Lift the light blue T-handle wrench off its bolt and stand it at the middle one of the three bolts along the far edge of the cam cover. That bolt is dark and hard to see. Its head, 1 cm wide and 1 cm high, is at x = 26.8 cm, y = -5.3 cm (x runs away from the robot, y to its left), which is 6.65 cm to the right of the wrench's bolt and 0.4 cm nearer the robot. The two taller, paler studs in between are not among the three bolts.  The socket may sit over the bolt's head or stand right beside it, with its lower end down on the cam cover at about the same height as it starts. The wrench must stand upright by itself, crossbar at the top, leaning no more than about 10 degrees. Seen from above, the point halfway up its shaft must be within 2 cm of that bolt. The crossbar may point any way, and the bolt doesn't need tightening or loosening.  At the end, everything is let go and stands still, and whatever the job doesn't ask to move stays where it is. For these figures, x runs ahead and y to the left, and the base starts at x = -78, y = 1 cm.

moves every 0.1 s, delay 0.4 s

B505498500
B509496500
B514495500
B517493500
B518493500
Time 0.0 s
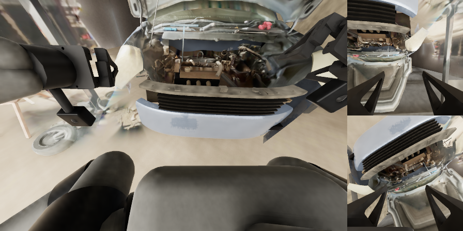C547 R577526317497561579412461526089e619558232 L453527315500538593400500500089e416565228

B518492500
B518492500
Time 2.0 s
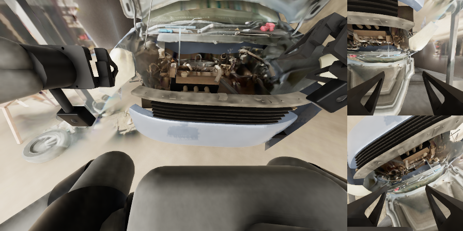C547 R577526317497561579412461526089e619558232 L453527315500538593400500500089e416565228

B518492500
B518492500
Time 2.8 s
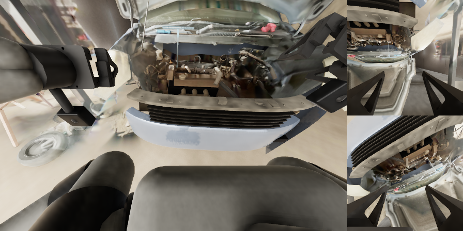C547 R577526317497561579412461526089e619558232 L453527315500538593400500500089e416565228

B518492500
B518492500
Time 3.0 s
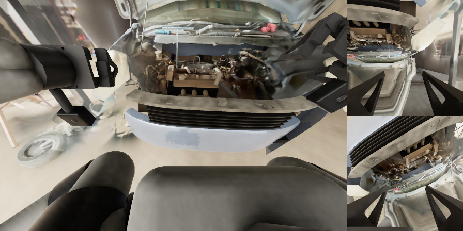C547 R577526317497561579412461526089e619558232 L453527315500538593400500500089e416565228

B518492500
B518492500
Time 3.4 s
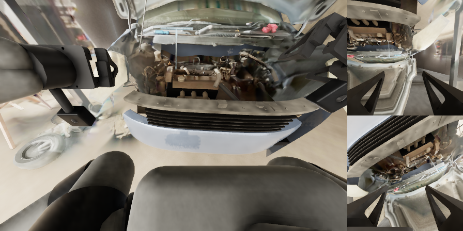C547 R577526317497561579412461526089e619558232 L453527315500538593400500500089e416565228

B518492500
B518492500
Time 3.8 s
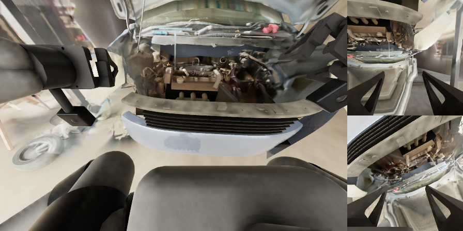C547 R577526317497561579412461526089e619558232 L453527315500538593400500500089e416565228

B518492500
B518492500
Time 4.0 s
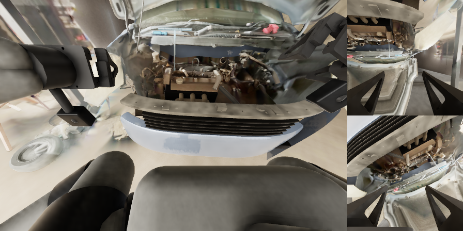C547 R577526317497561579412461526089e619558232 L453527315500538593400500500089e416565228

B518493500
B518493500
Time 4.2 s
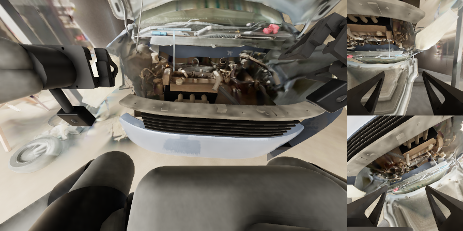C547 R577526317497561579412461526089e619558232 L453527315500538593400500500089e416565228

B518493500
B518492500
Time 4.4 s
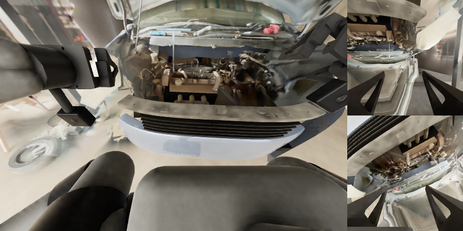C547 R577526317497561579412461526089e619558232 L453527315500538593400500500089e416565228

B518492500
B518492500
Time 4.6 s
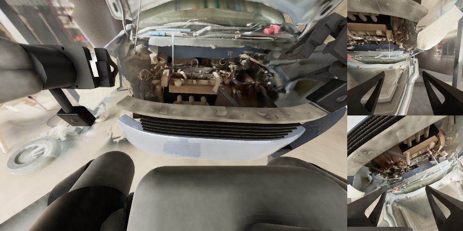C547 R577526317497561579412461526089e619558232 L453527315500538593400500500089e416565228

B518492500
B518492500
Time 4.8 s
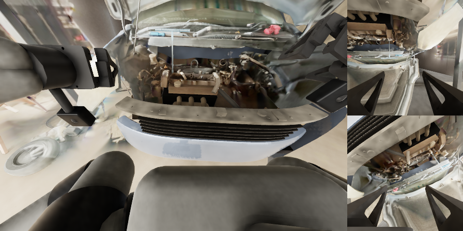C547 R577526317497561579412461526089e619558232 L453527315500538593400500500089e416565228

B518492500
B518492500
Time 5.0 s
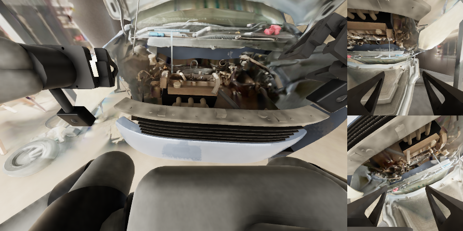C547 R577526317497561579412461526089e619558232 L453527315500538593400500500089e416565228

B518492500
B518492500
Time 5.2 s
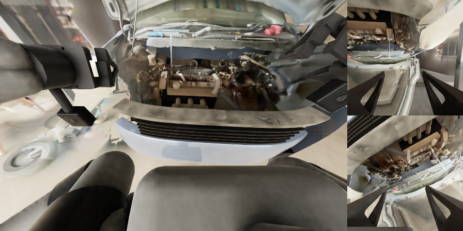C547 R577526317497561579412461526089e619558232 L453527315500538593400500500089e416565228

B518492500
B518492500
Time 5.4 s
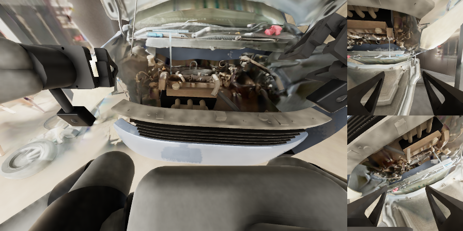C547 R577526317497561579412461526089e619558232 L453527315500538593400500500089e416565228

B518492500
B518493500
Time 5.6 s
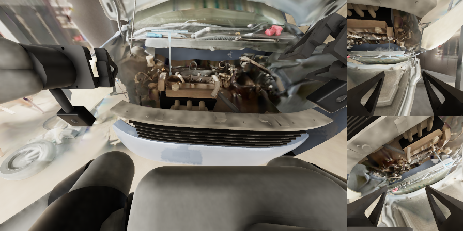C547 R577526317497561579412461526089e619558232 L453527315500538593400500500089e416565228

B518493500
B518493500
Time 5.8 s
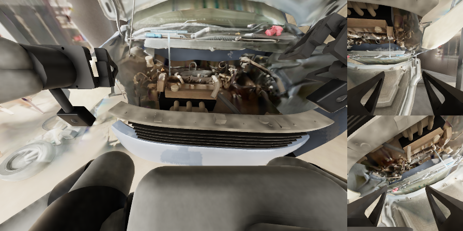C547 R577526317497561579412461526089e619558232 L453527315500538593400500500089e416565228

B518492500
B518492500
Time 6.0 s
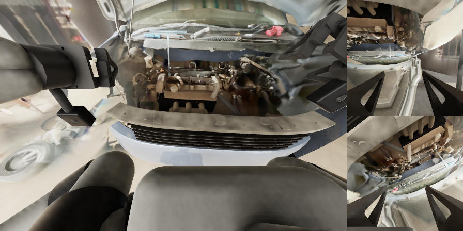C547 R577526317497561579412461526089e619558232 L453527315500538593400500500089e416565228

B518492500
B518492500
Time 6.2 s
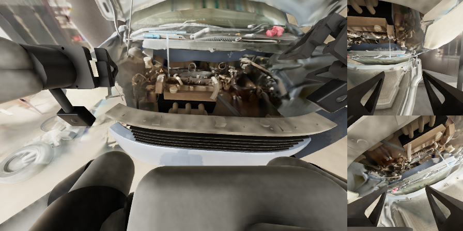C547 R577526317497561579412461526089e619558232 L453527315500538593400500500089e416565228

B518492500
B518492500
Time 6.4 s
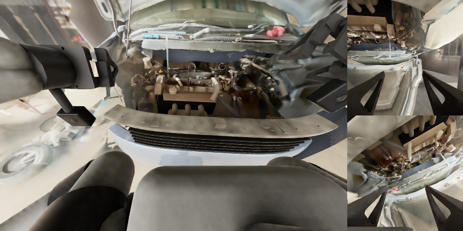C547 R577526317497561579412461526089e619558232 L453527315500538593400500500089e416565228

B518492500
B518492500
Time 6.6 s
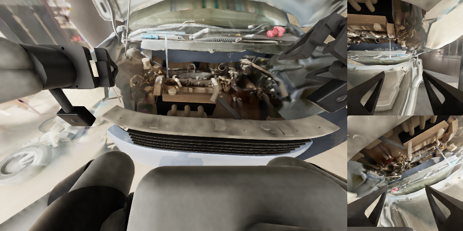C547 R577526317497561579412461526089e619558232 L453527315500538593400500500089e416565228

B518492500
B518492500
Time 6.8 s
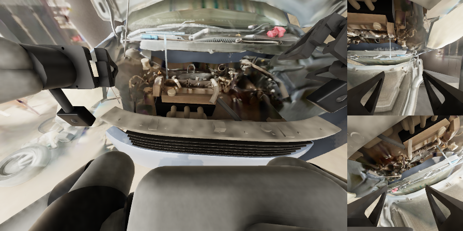C547 R577526317497561579412461526089e619558232 L453527315500538593400500500089e416565228

B518492500
B518492500
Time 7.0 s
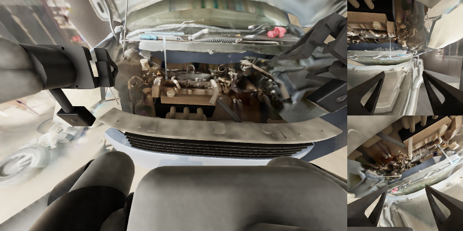C547 R577526317497561579412461526089e619558232 L453527315500538593400500500089e416565228

B518493500
B518493500
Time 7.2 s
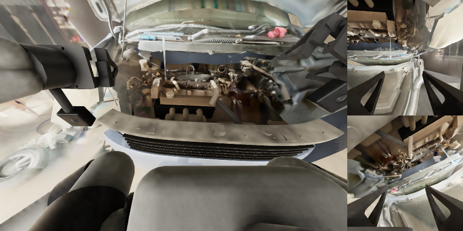C547 R577526317497561579412461526089e619558232 L453527315500538593400500500089e416565228

B518493500
B518492500
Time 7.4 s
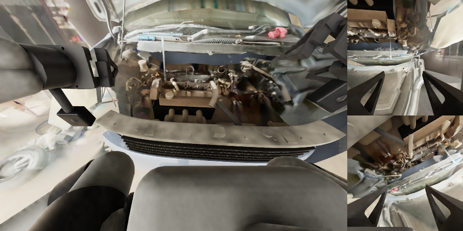C547 R577526317497561579412461526089e619558232 L453527315500538593400500500089e416565228

B518492500
B518492500
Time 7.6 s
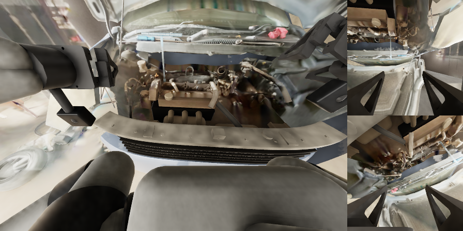C547 R577526317497561579412461526089e619558232 L453527315500538593400500500089e416565228

B518492500
B518492500
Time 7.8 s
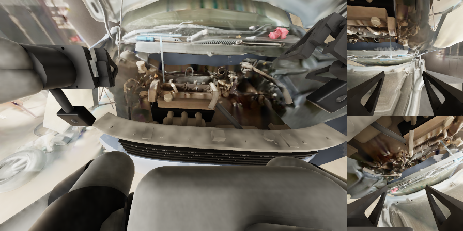C547 R577526317497561579412461526089e619558232 L453527315500538593400500500089e416565228

B518492500
B518492500
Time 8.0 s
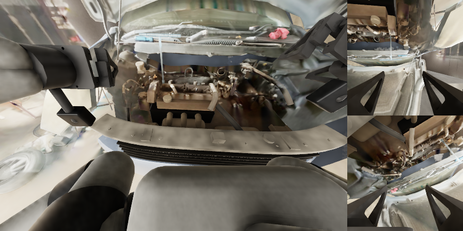C547 R577526317497561579412461526089e619558232 L453527315500538593400500500089e416565228

B518492500
B518492500
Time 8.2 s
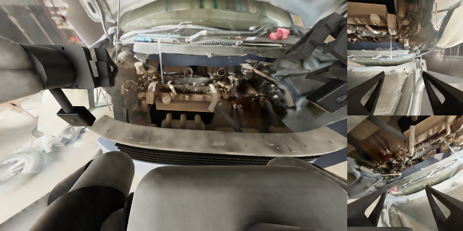C547 R577526317497561579412461526089e619558232 L453527315500538593400500500089e416565228

B518492500
B518492500
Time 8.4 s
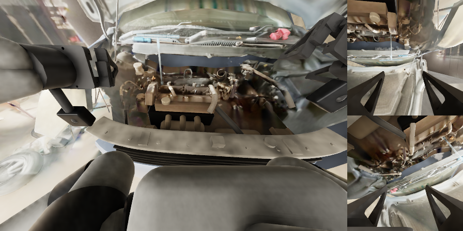C547 R577526317497561579412461526089e619558232 L453527315500538593400500500089e416565228

B518493500
B518493500
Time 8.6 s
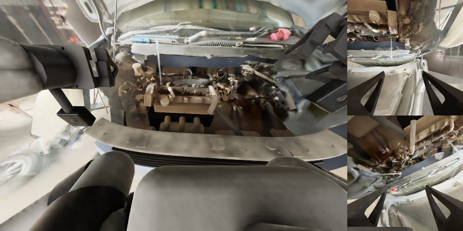C547 R577526317497561579412461526089e619558232 L453527315500538593400500500089e416565228

B518493500
B518492500
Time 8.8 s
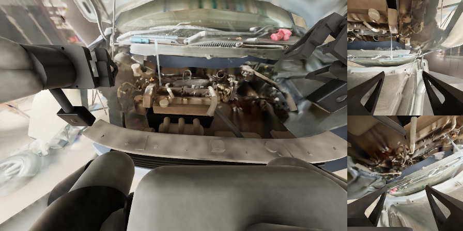C547 R577526317497561579412461526089e619558232 L453527315500538593400500500089e416565228

B518492500
B518492500
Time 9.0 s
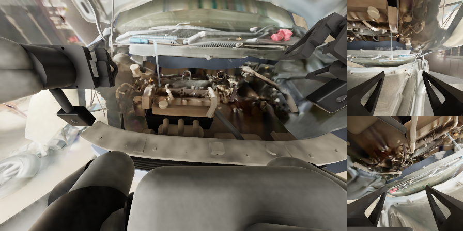C547 R577526317497561579412461526089e619558232 L453527315500538593400500500089e416565228

B513494500
B508496500
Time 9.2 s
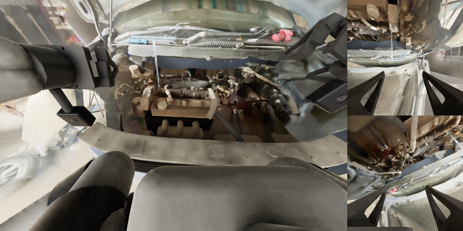C547 R577526317497561579412461526089e619558232 L453527315500538593400500500089e416565228

hold
hold
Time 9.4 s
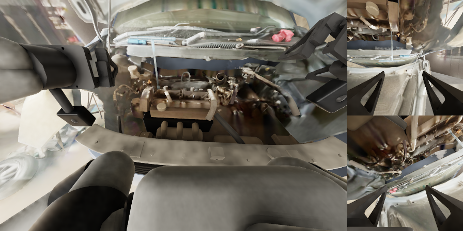C547 R577526317497561579412461526089e619558232 L453527315500538593400500500089e416565228

hold
hold
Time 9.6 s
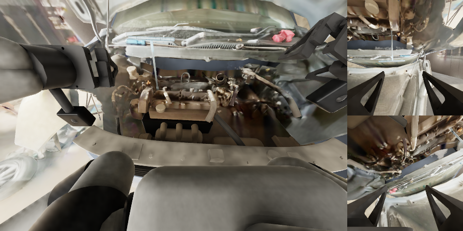C547 R577526317497561579412461526089e619558232 L453527315500538593400500500089e416565228

L506506510497500500500
L511510520495500500500
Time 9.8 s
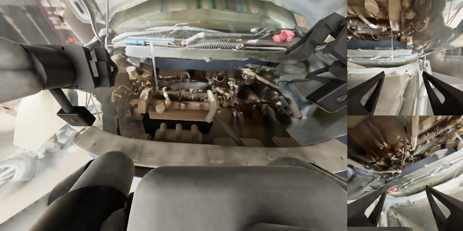C547 R576526317497561579412461526089e619558232 L453527315500538593400500500089e416565228

L519517532492500501489
L522520538490499502489
L525523543488500502487
L526523546488500502494
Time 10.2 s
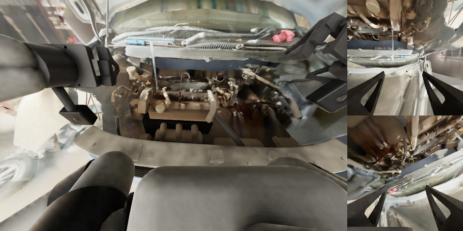C547 R576526317497561579412461526089e619558232 L455529319502541591400502501089e414562230

L525523547488500502489
L525522547489501502493
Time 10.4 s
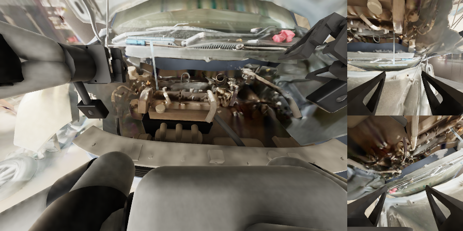C547 R576526317497561579412461526089e619558232 L461534329501549587400502500076e411554236

L525521547489501502489
L523521547489501501493
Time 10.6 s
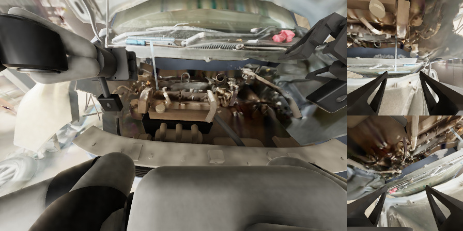C547 R576526317497561579412461526089e619558232 L465539338500557582400502499069e409545244

L519519543490501501490
L516517539491501501494
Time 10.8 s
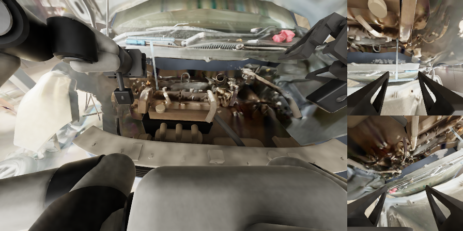C547 R576526317497561579412461526089e619558232 L469544348500564577400501499062e410536253

L512514532493501501494e520482532
L509512527495501501500e518487526
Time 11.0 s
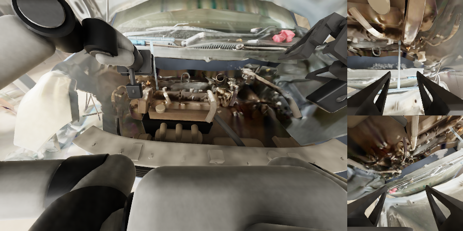C547 R576526317497561579412461526089e619558232 L473547355500568573400501499056e412529259

L506512518495501501500
L504510513496501502500
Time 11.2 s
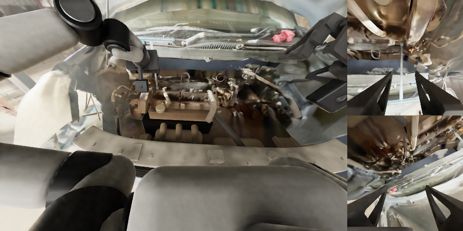C547 R576526317497561579412461526089e619558232 L475550363500573568400501499050e416523267

L503505508
L502504504
